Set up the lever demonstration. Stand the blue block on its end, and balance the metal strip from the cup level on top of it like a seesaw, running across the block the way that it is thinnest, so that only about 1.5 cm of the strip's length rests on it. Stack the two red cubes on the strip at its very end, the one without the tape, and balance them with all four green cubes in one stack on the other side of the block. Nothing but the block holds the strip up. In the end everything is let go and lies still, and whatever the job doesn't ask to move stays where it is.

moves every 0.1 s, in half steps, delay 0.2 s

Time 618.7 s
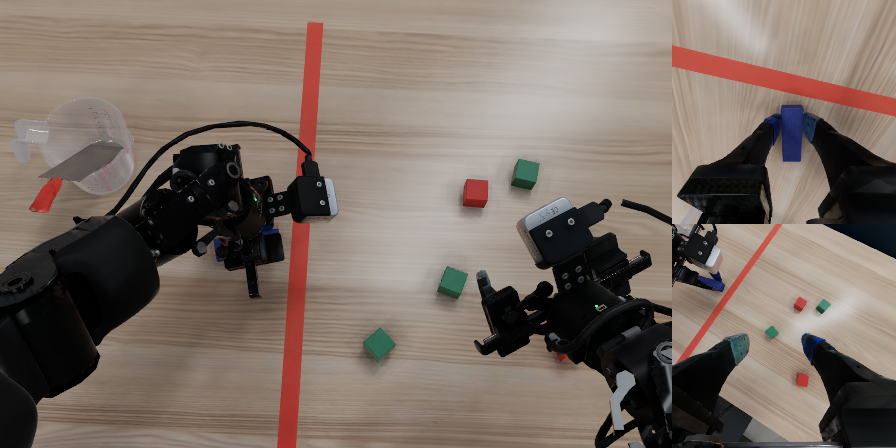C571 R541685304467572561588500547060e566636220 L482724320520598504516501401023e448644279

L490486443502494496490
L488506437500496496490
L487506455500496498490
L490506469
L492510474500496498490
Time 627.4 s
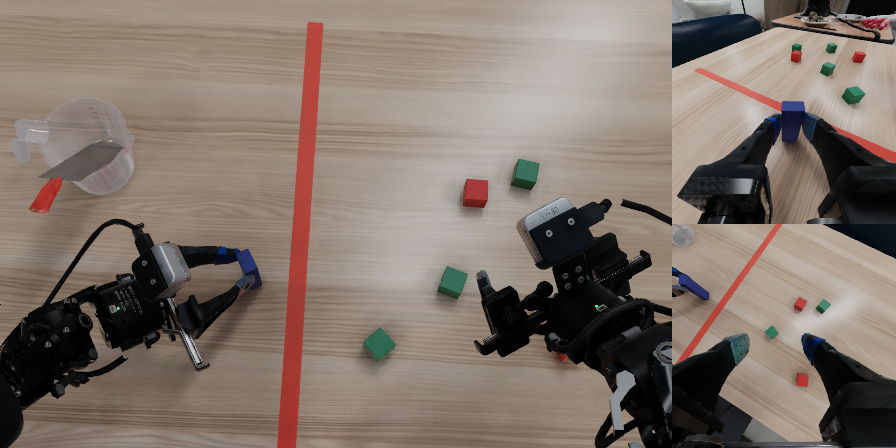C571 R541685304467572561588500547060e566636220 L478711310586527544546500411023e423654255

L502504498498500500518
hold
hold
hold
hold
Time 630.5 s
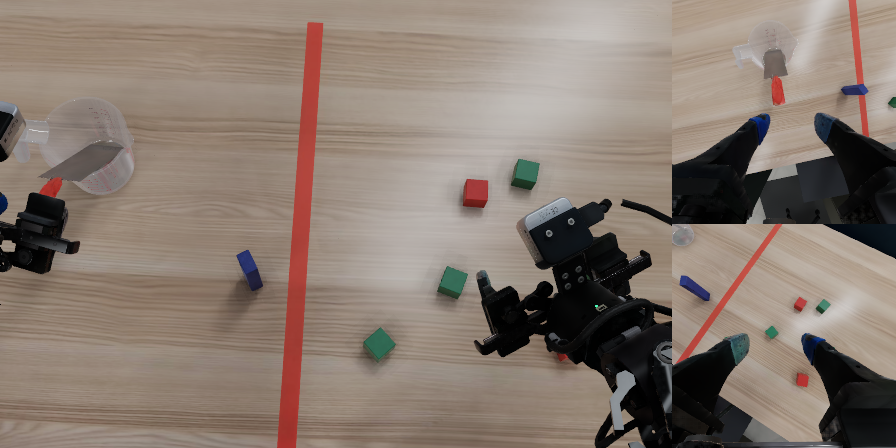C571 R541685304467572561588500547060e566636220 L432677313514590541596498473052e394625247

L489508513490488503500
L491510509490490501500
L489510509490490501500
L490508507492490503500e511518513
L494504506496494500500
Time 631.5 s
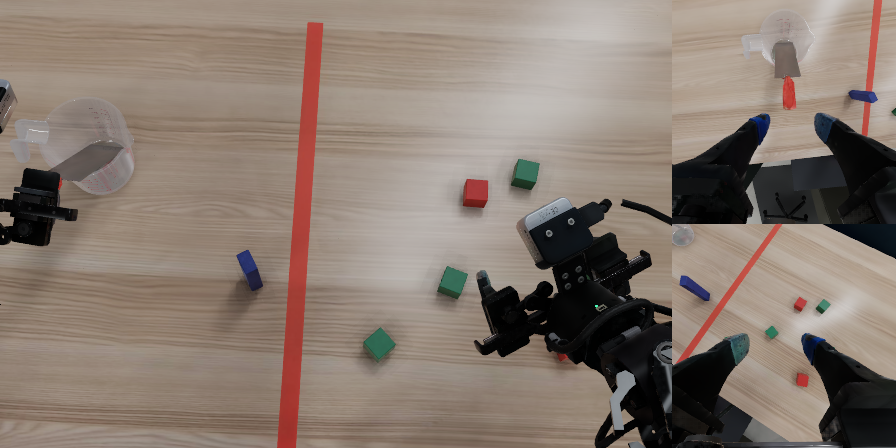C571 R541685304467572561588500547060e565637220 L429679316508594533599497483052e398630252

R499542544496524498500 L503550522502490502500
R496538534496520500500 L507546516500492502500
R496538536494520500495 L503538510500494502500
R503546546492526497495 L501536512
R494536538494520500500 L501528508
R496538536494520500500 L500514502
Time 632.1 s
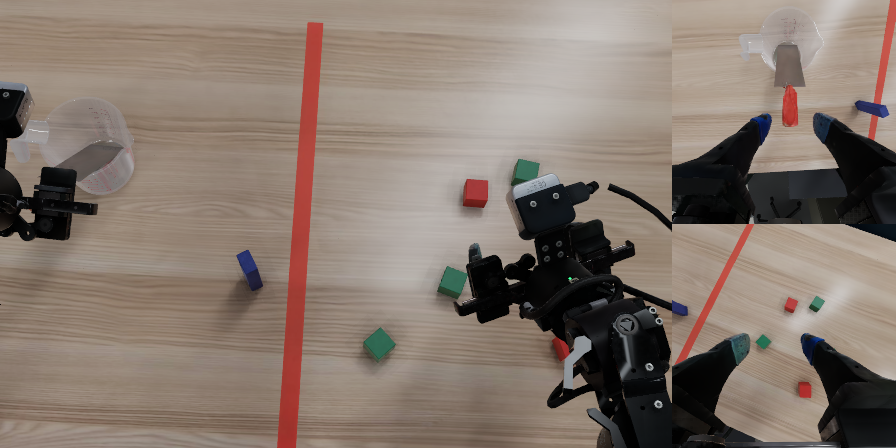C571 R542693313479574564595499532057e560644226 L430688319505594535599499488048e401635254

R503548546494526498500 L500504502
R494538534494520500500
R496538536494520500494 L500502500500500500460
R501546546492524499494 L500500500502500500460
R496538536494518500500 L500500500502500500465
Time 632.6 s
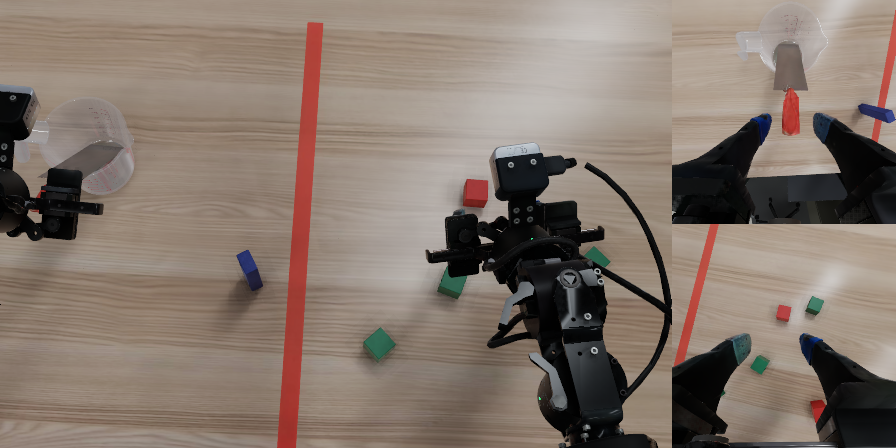C571 R541702323491577563599500513055e551652237 L430690320505594535599499489042e402636255

R496542530496520500500 L498500500500500500482
R504556532494528500500 L500500500500500500481
R493548522494520502500 L498500500500500500481
R497520508496506500500
R504506502
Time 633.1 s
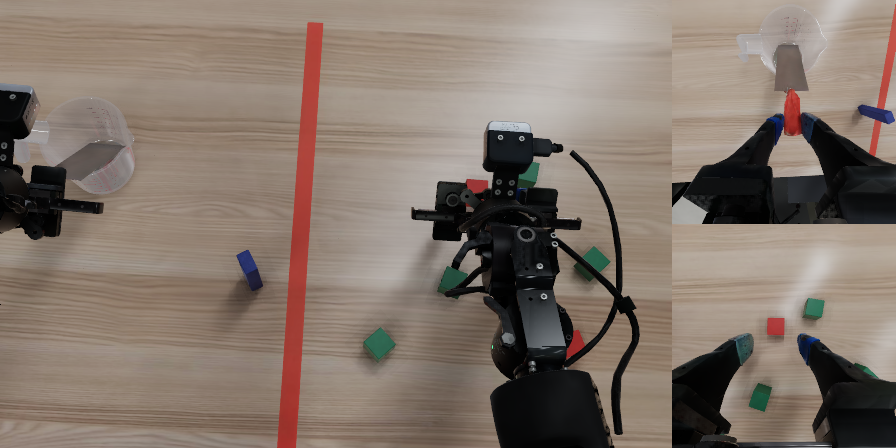C571 R541712331502580560600501495050e542654248 L430690320505593535599499489019e402636255

L499480486506500500490
L498462472510500499490
L496456462518500501490
L496460462524500498490
L497472452528502498490
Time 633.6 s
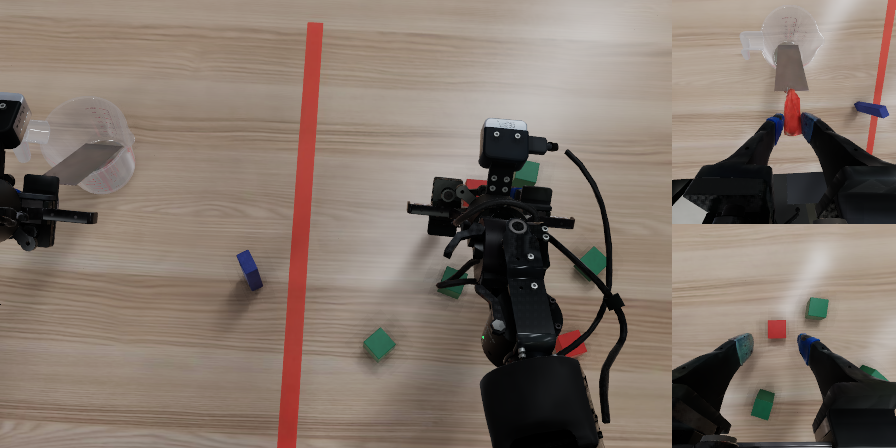C571 R541715332504581559600502491050e540654251 L430687318506592538599498489019e400634252

L497478452534502500490e472434440
L501488448532506500490e479430451
L505494450534508496490
L509502459532514496490
L518510463530520496490e502494462
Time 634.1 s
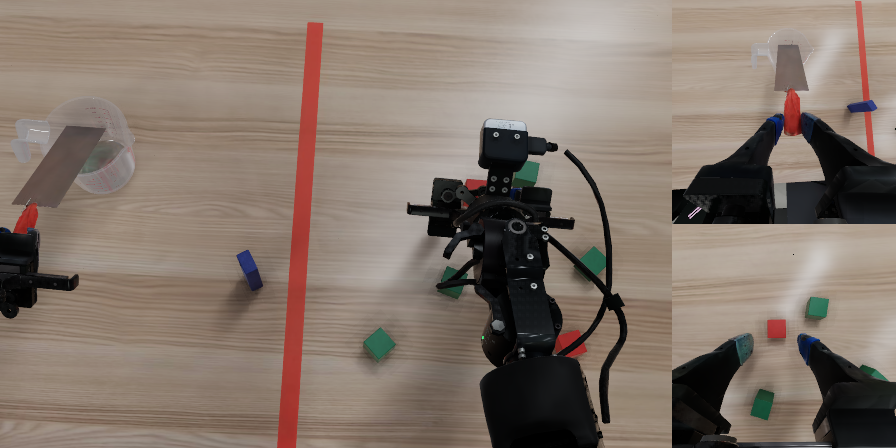C571 R541715332504581559600501492050e540654251 L429680308508579561599498490019e392620238

L526526472520528497490e508524463
L527530490518528495490
L528536496516532497490
L532538498516532495490
L530538498514532495490
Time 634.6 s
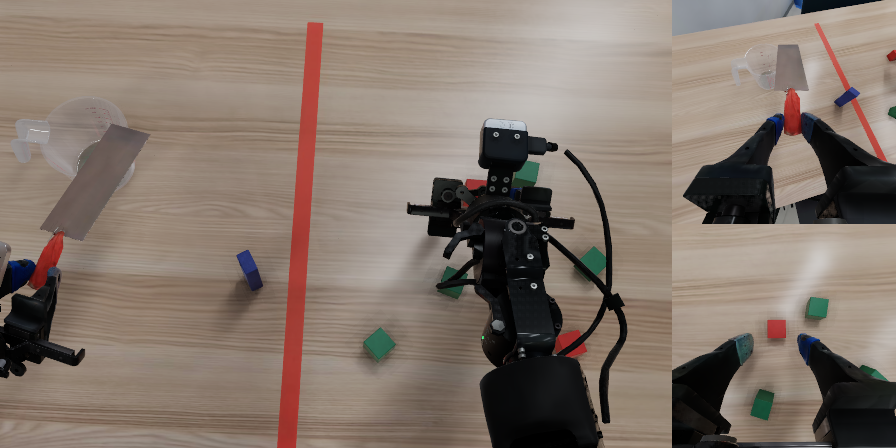C571 R541715332504581559600501492050e540654251 L435684301527560575594499466019e393619231

L530538500514532493490
L530538500513534491490
L530540500513532491490
L528540500513532491490
L530538500511532489490
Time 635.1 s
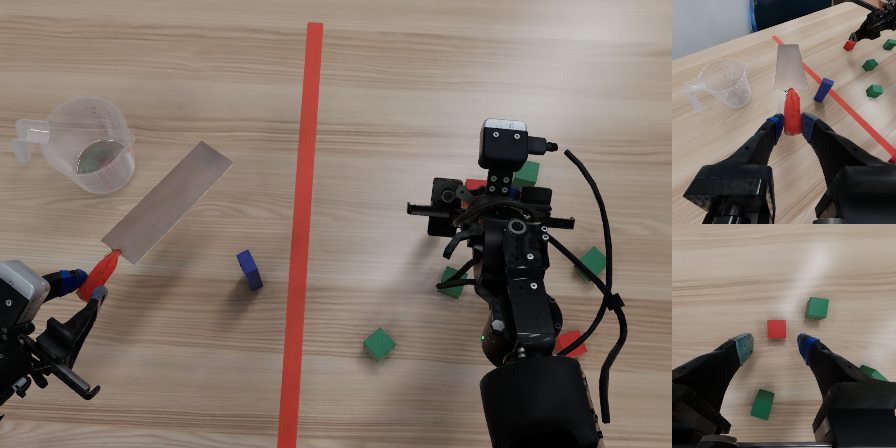C571 R541715332504581559600501492050e540654251 L445692300554547569579500438019e397631230

L530538502511532489490
L528536502509530489490
L516526503506518494490
L512520503504512496490
L518516501504512496490
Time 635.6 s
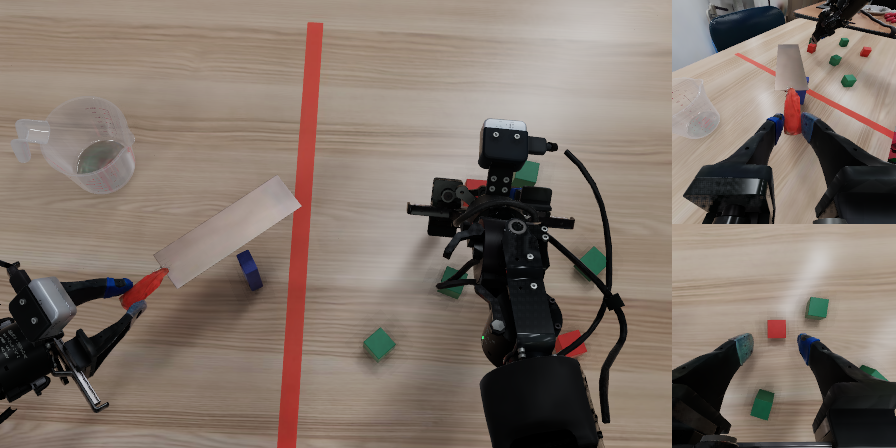C571 R541715332504581559600501492050e540654251 L453700300576535555558501419019e404642236

L518518501502510496490
L514514501502508496490
L512512501502508498490
L512510501502506498490
L512510501502506496490
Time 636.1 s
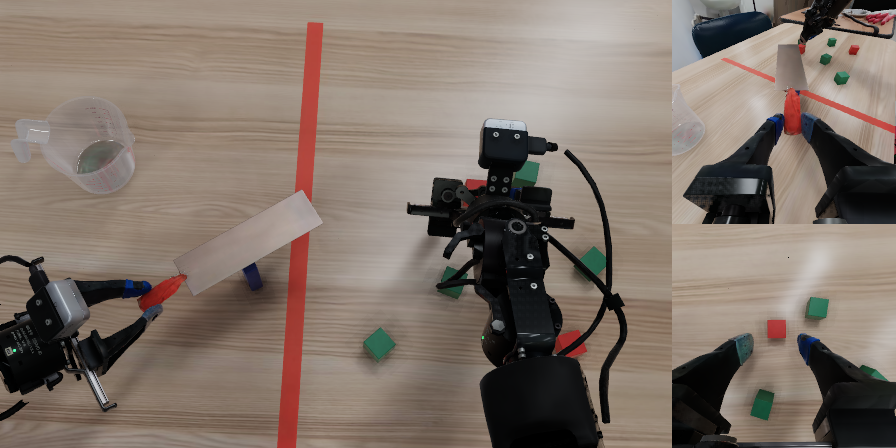C571 R541715332504581559600501492050e540654251 L456704300582531548550502413019e408646241

L512510499502508496490e510506525
L508508499e503500520
L502504502
hold
hold
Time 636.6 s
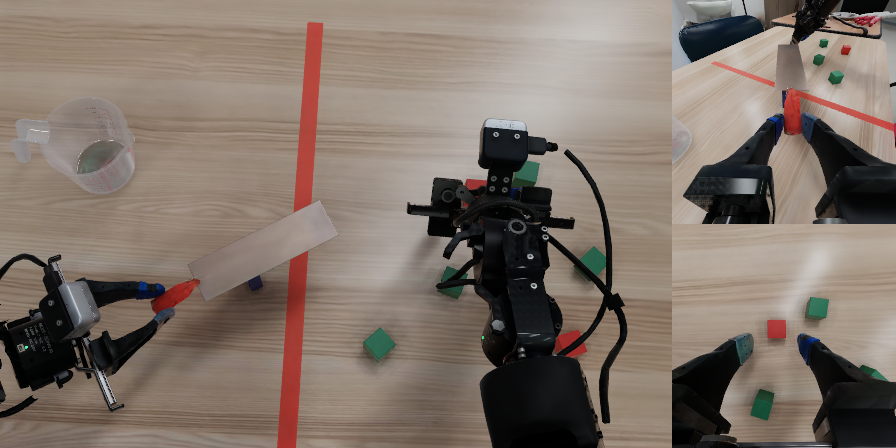C571 R541715332504581559600501492050e540654251 L459706299585528544545501411019e410648245

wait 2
R501518508 L498504502
R501538516500500498500 L496510502
R497542516 L498512500
R495536510 L500514500
R498520506498500500460 L502510500
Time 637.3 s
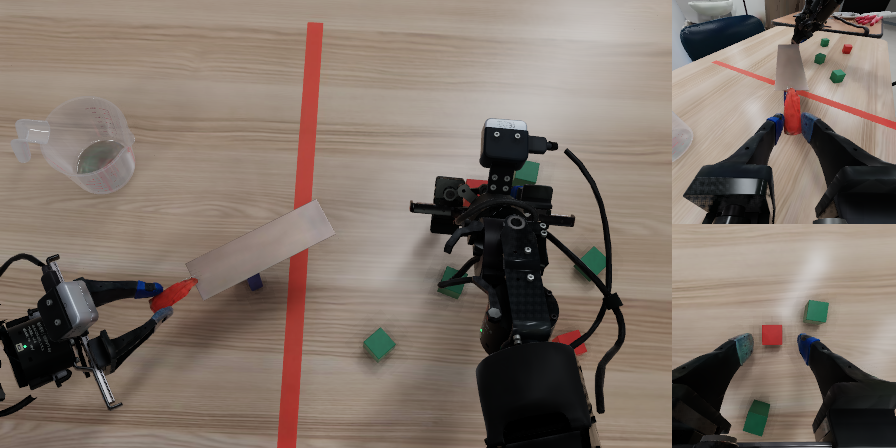C571 R542719335505580559600500492050e539653254 L458707300585528544546502411019e411648245

R496508500498500500460 L502510500
R494502500500498500462 L500506500
R494500500500498502476
R494500500500500502476
R496500500500500500476
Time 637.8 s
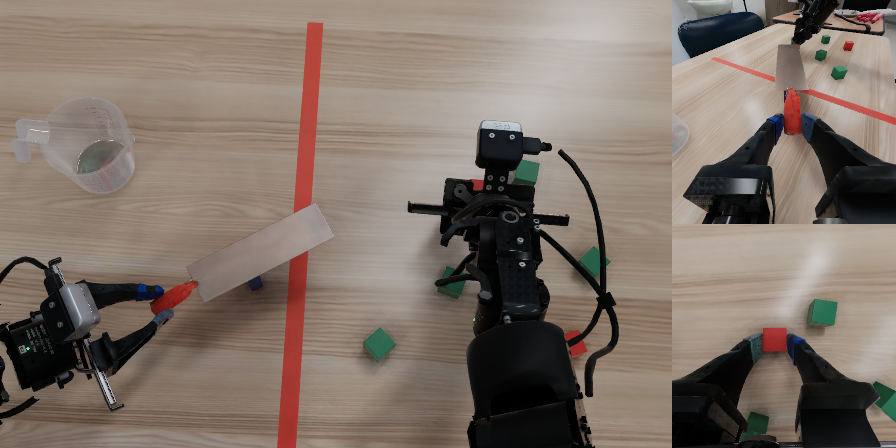C571 R542722336505581559600500492024e537652258 L458709300585528544546502411019e413650247

R491472493
R489444483500498500490
R491436485
R477444483502490502490
R457448479502484502490
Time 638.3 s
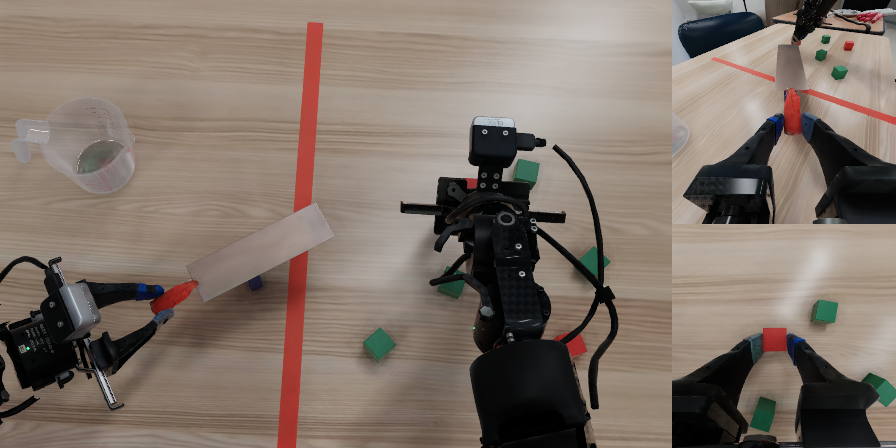C571 R539716334504581558600499494024e539654253 L458709300585528544546502411019e413650247

R461462481502486500490 Le495494508
R455472479502482500490 Le495494510
R444478474500478500490
R438480474500476500490 L494500500
R434480474500476500490
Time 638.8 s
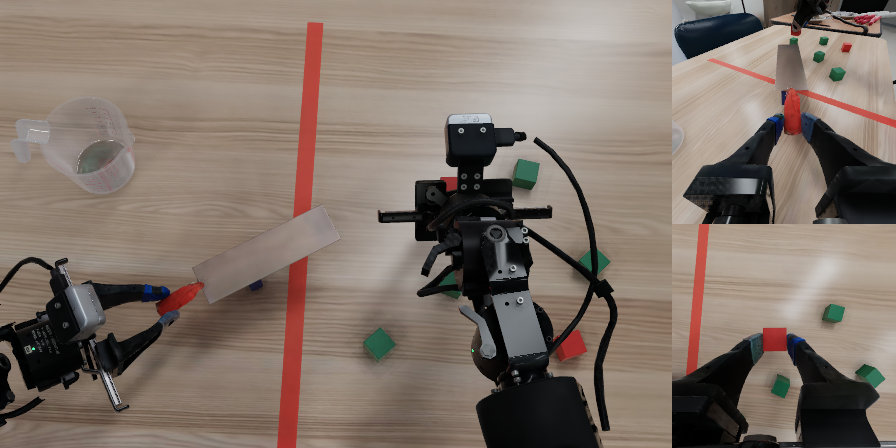C571 R530706329496580559600500506024e542655246 L460709299586527543545501411019e413649248

R434478474500474498490
R434480474500476500490
R434478474500476500490
R436482472498476500490
R438482476500478500490
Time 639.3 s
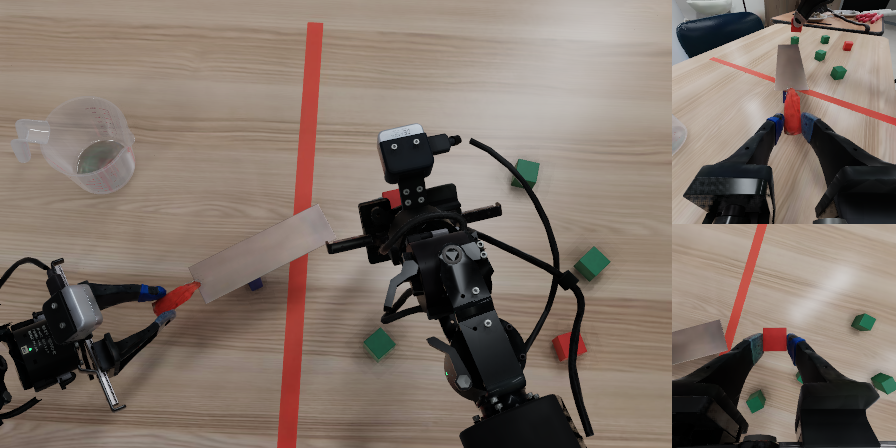C571 R515701324485580558597499526024e542656243 L459709299585528544545501411019e412649248

R459488483500484500490
R463496490500488500490
R468504496498490500490
R468506498498490502490
R478504501500494500490
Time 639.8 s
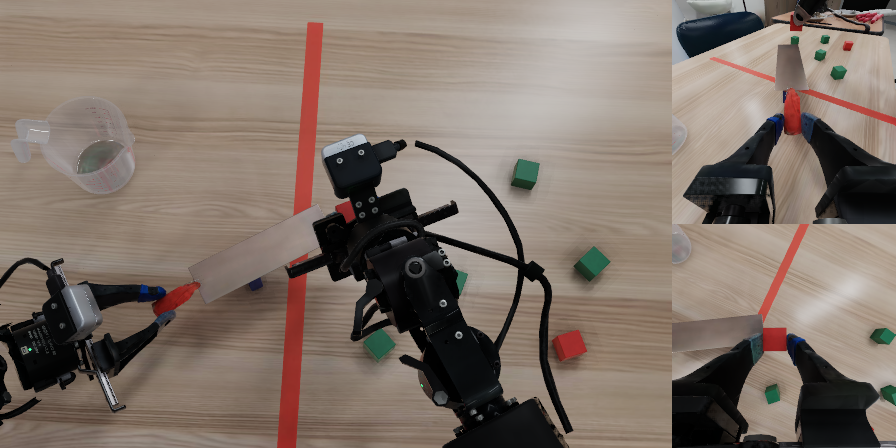C571 R503698320477580555592499539024e540656243 L459709299585528544545501411019e412649248

R482504499500496500490
R482502501500496500490
R484502501500496500490 Le497494510
R484502501500494500490 Le497494510
R484504501
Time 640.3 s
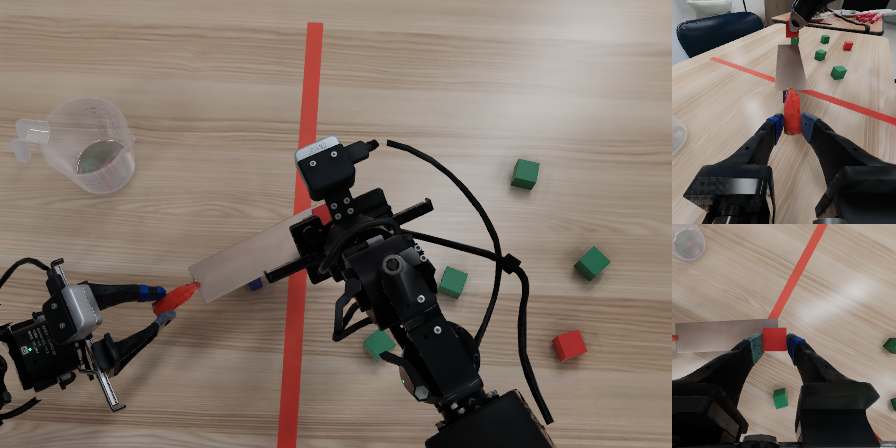C571 R498699319475581553590500543024e538657244 L459709299585528544545501411019e412649248

R490502503
R494500500
hold
hold
hold
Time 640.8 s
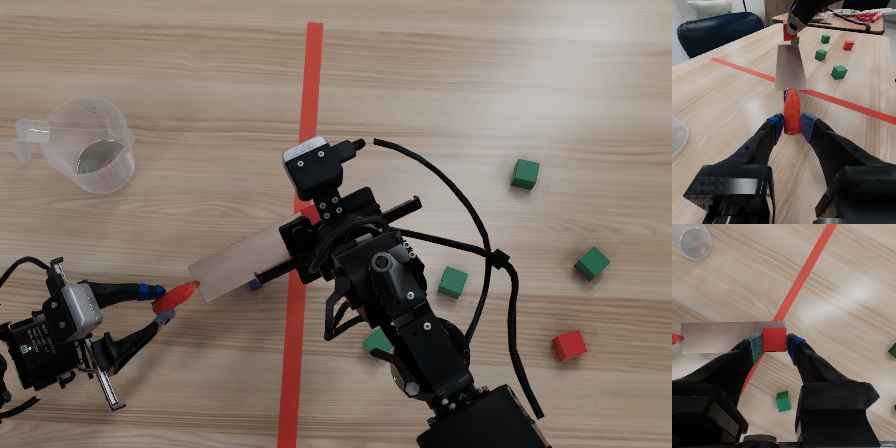C571 R496700320473581552589500546024e537657245 L459709300585528544545502411019e412648249

hold
hold
L498498500
L496498500502500502490
hold
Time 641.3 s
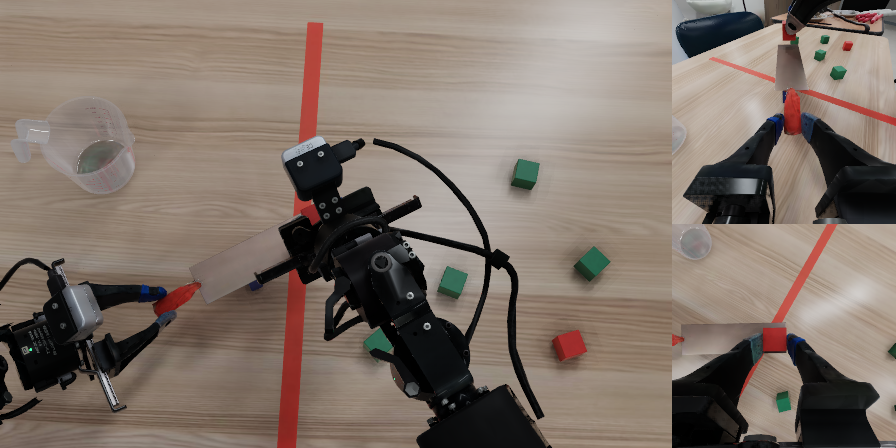C571 R496700320473581552589500546024e537657245 L459709299585528544545501411019e412648249

hold
hold
hold
L500502498
L500502496
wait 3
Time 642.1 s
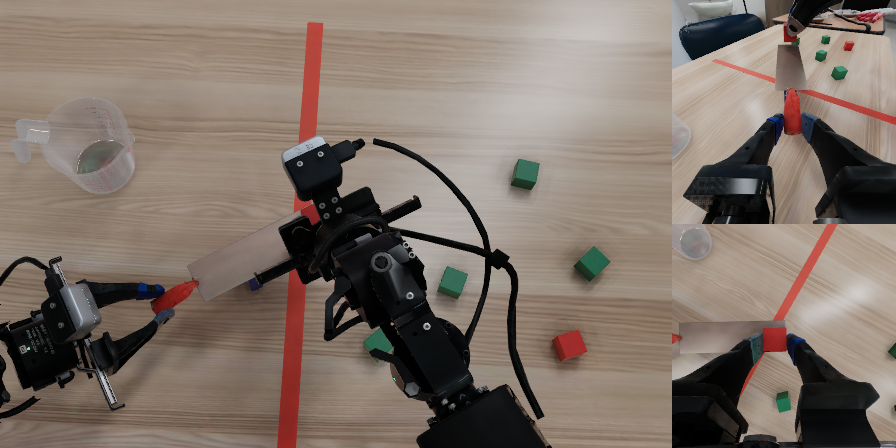C571 R495700320473581552589500546024e537657245 L458709300585528544545503411019e411648249

hold
R498506502
R496512502
R498516500
R500512500
R502508500
R500504498
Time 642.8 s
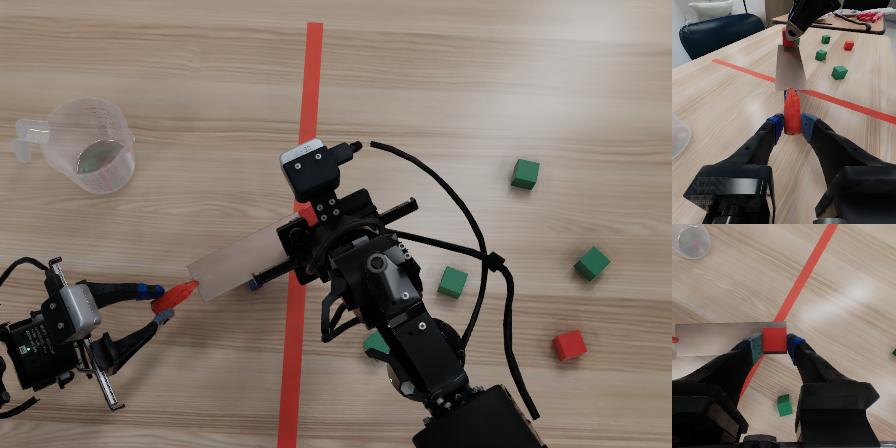C571 R495701320473581552589500546024e536657246 L458709300585528544545503411019e411648249

R500502498498500500517
R500502500498500500517
R502502500498500500515
hold
hold
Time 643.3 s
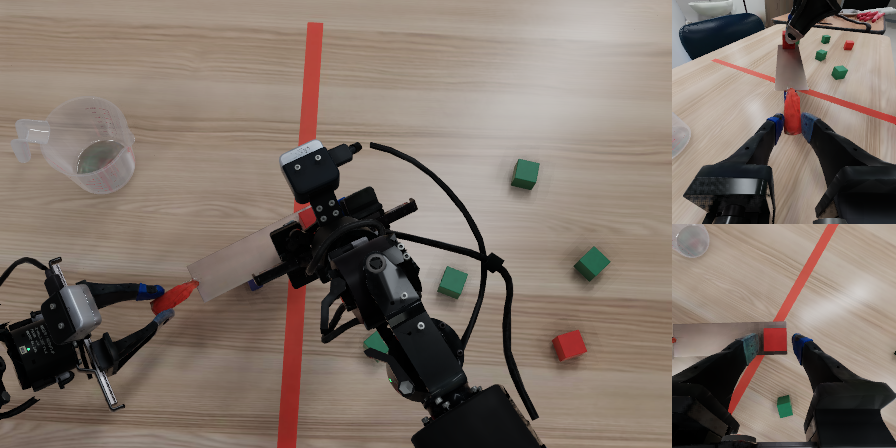C571 R495702320473581552589500546038e536657246 L458709300585528544545503411019e411648249

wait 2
R505476490
R511452481
R529448490504506502500
R548462499506514502500
R567484510504520502500
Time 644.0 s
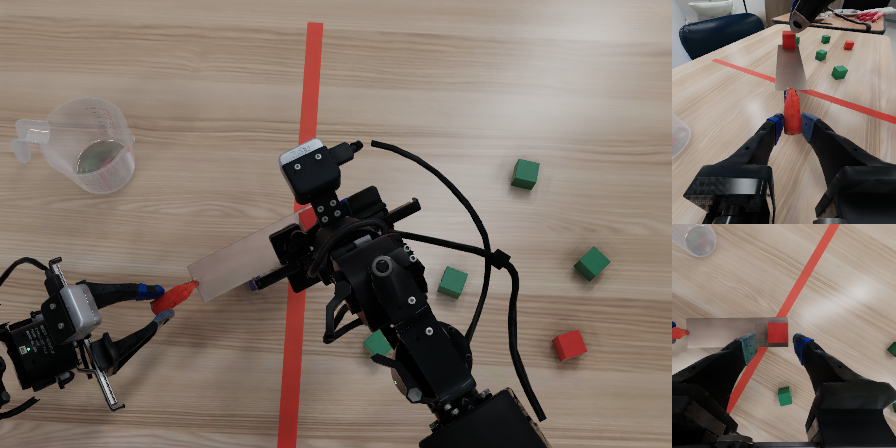C571 R496697318473581552588500547040e538657244 L458709300585528544545503411019e411648249

R569498518504522502500
R570504522504522502500
R567514520504524502500
R572520521504524500500
R567524518502522500500
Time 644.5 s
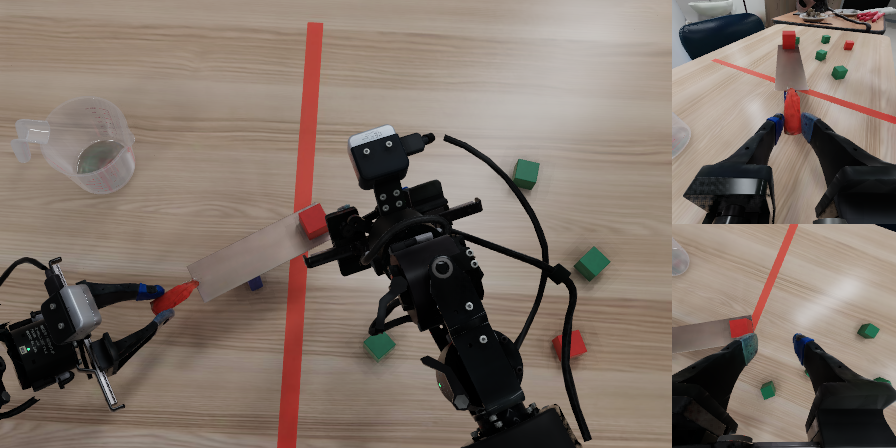C571 R511694321480578559595500532040e543656241 L458709300585528544545503411019e411648249

R567524518502522500505
R569526518504524500505
R567526518504524500500
R567528518504524500500
R569526520504524500500
